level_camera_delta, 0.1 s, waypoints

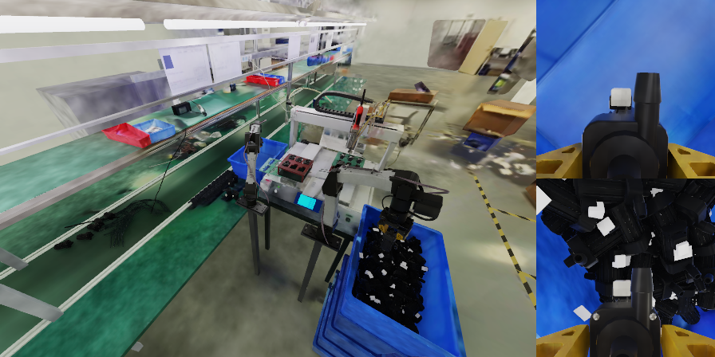R 486 630 416, 16 98 -11, 60 -19 -77, 39. L -103 791 1354, -10 91 40, 96 -1 26, 40. Camera 1052, 0 64 77, 100 0 0

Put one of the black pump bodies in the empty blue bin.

R488500476497497505488 L506528508497495500488
